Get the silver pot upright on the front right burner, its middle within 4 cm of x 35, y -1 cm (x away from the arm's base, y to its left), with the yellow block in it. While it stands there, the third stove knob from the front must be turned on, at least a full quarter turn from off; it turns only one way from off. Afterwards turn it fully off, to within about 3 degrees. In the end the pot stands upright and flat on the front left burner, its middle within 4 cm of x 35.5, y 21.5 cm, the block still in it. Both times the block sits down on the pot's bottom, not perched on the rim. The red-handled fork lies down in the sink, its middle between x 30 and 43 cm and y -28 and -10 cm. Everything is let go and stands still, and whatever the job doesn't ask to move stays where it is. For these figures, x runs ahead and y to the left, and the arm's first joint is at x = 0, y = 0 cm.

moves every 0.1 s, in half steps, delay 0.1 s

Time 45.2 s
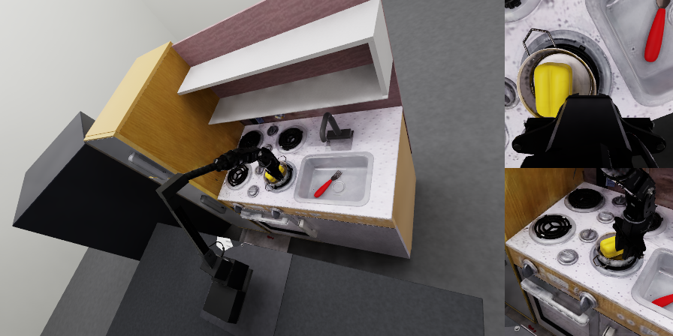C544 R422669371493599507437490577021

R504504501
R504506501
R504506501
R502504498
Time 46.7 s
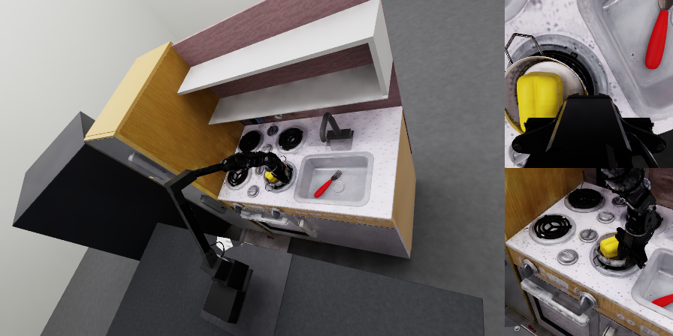C544 R423677371493599508437489577021

R500504502500498500479
R500500502500498500491
hold
hold
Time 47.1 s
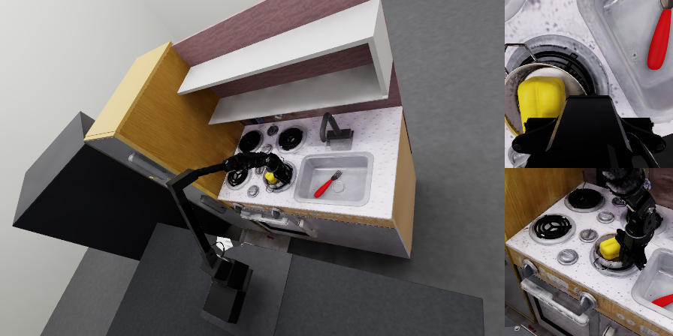C544 R423677371493599509437488577006

hold
R500490500
R498482500
R500466502
R500452500
R502460502
R503476505
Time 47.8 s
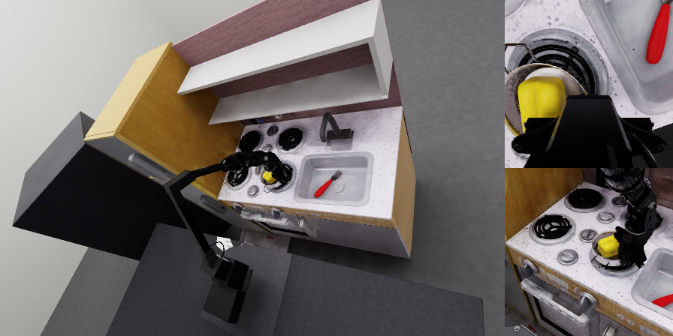C544 R422674371491599507437489577006

R504488503
R502490500
R502490500
R502490502
R502492502
R502496500
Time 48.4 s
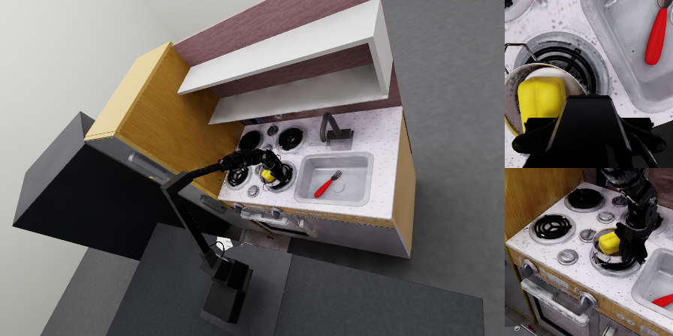C544 R423672371492599508437489577005

hold
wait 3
R471496511
R445494521
R458496516
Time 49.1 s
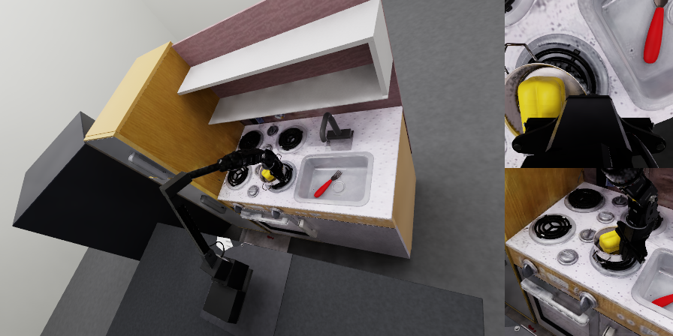C544 R422671372492599509440489579005

R441500521500492500496
R432500525
R427500526
R418500530502492498496
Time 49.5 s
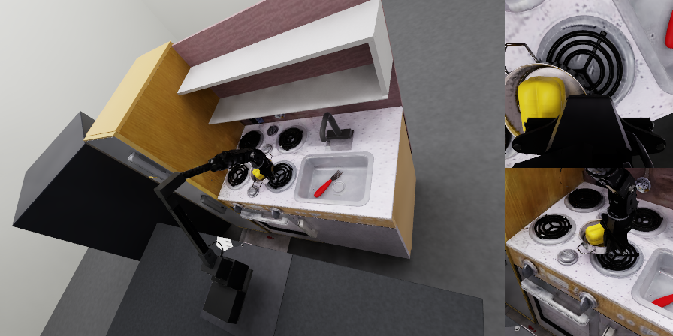C544 R412671375492599507441489580005

R416502530502494498496
R416502530502492498496
R416502530502492500496
R418502530502492500496
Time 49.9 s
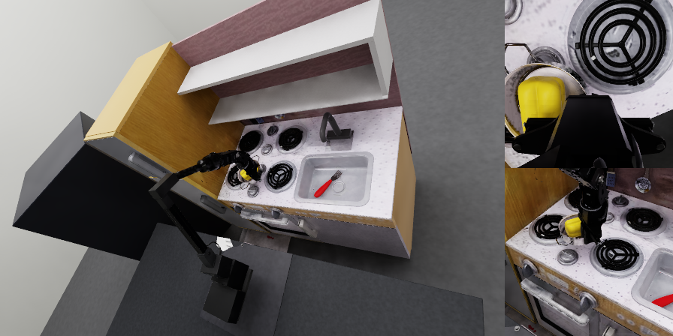C544 R398671380492599507440490580005

R420504531502492498496
R425510526500494500496
R434514521500494500496
R448518514500494500496
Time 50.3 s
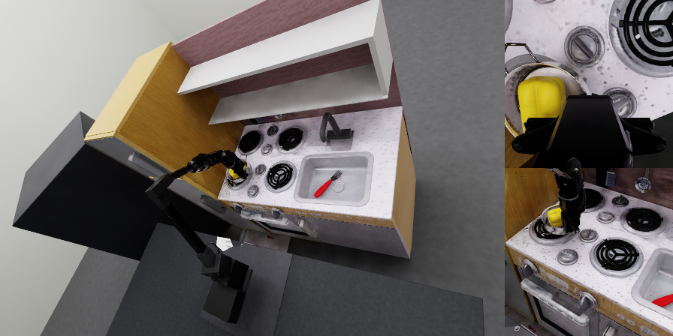C544 R385670386493599509440489579005

R461522510
R472524509
R478524508
R487522505
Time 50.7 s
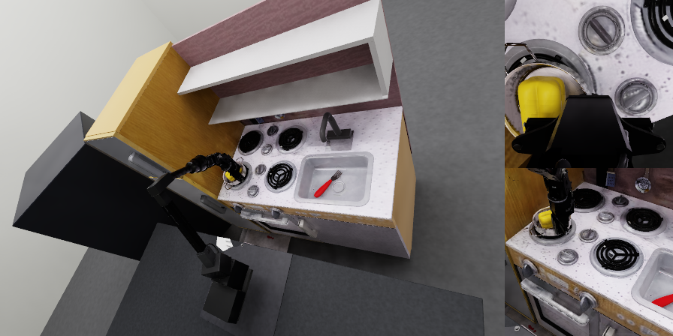C544 R379673387493599507439490578005

R493522503
R495522503
R495520503
R495520503
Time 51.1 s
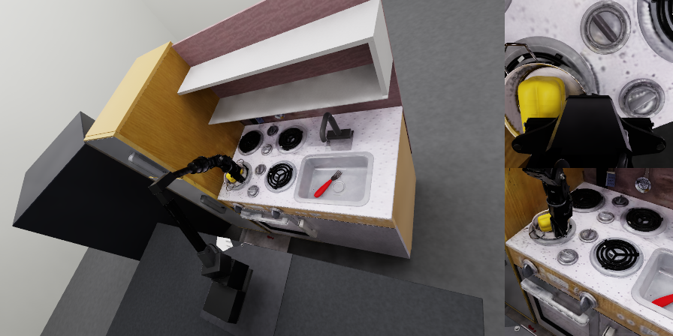C544 R378676387493600507438490578005

R495518503
R496514501
R498508502
R497506504
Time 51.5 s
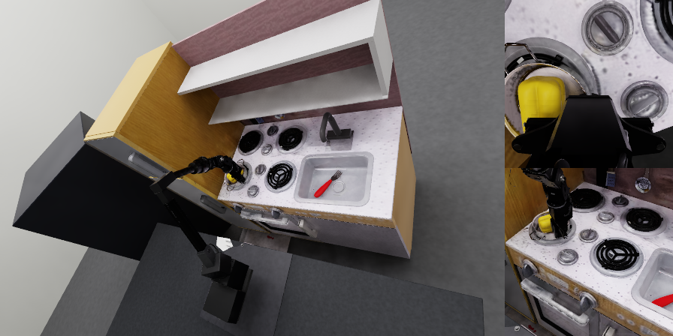C544 R378677387493599508438490578005

R495506503
R496508501
R496508501
R498506502
R498506500
R498506498
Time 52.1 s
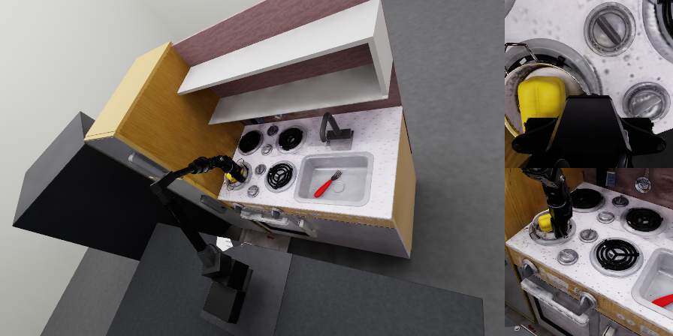C544 R378677388493599509438489578005

R498504498
hold
R500502498498500500518
R500502498498500500518
R498502498498500500513
R500496502
R500494502
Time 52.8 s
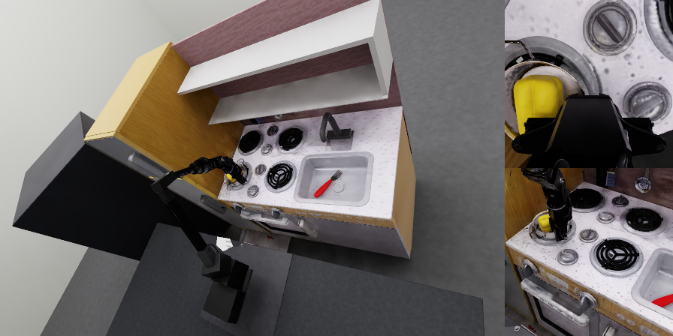C544 R378679388493599508438489578021

R500496500
hold
R502466498
R505438495
R519418487
R535414479
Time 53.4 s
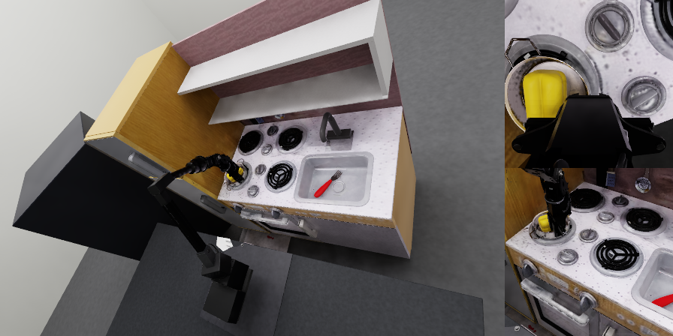C544 R377672387493599508438489577022

R549422471502500498534
R560432467502502498534
R543460478502504498521
R525482489
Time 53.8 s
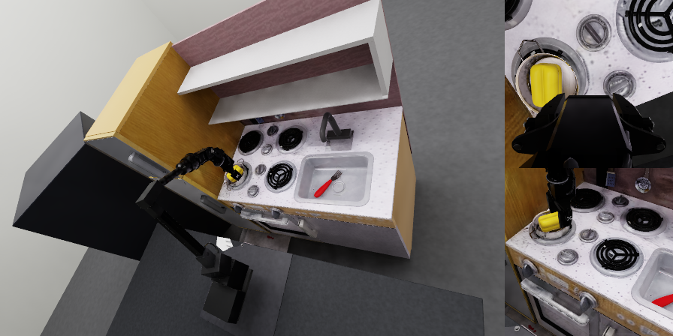C544 R383659383493599510437488577053

R511496494
R506500493
R505500495
R503500495
R503500496
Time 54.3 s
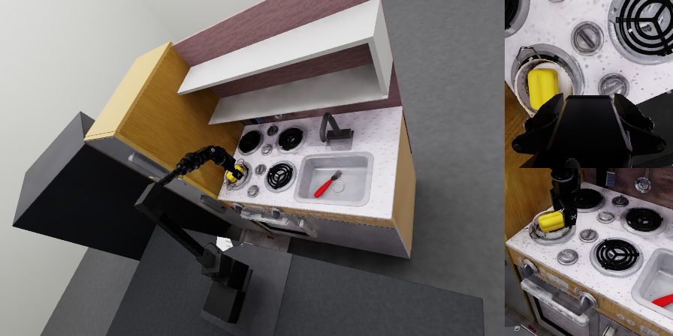C544 R385657382493599510438488577055

R503500496
hold
hold
hold
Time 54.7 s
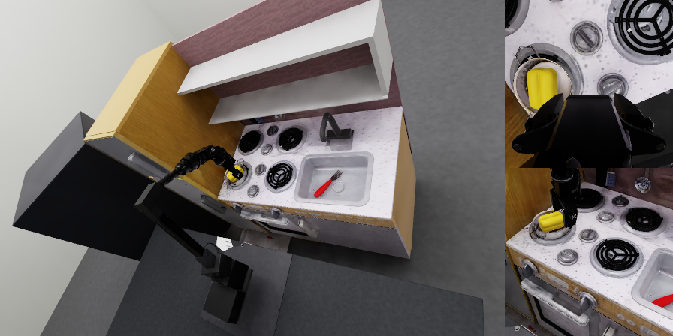C544 R385657382493599510438488577055

hold
hold
hold
hold
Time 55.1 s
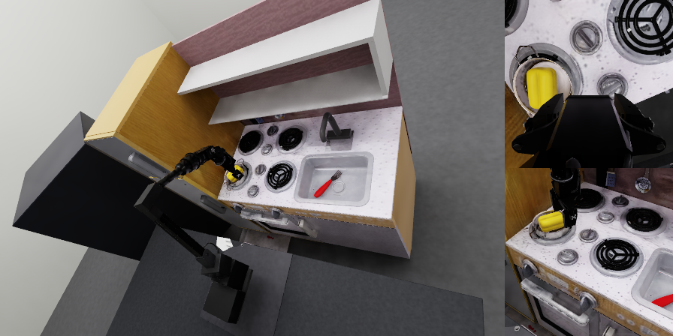C544 R385657382493599510438488577055

hold
hold
hold
hold
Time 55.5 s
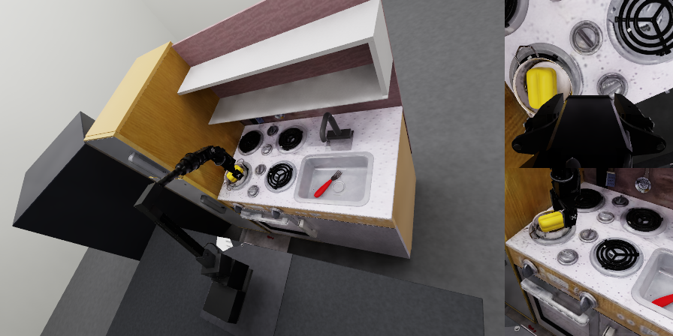C544 R385657382493599510437488577055

done
